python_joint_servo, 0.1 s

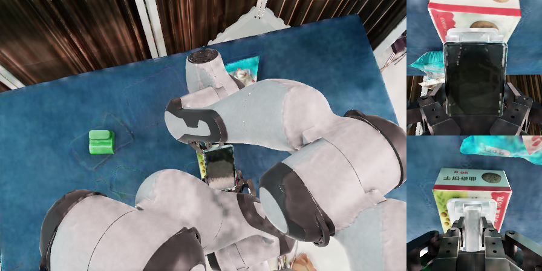R joints 12 56 7 -98 3 125 -32, 470 -64 86, -51 0 -86, 2 -100 -1, 19. L joints -19 50 -29 -135 134 106 -28, 401 -63 129, 85 1 -53, -1 100 0, 73. Camera 252 17 1245, 23 -5 -97, -21 -98 0
right.servo_j([0.212, 0.977, 0.113, -1.717, 0.061, 2.180, -0.555])
right.gripper.move(0.019)
left.servo_j([-0.335, 0.881, -0.499, -2.348, 2.334, 1.854, -0.493])
left.gripper.move(0.073)

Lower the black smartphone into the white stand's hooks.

right.gripper.move(0.000)
left.servo_j([-0.342, 0.886, -0.491, -2.342, 2.339, 1.855, -0.506])
left.gripper.move(0.033)
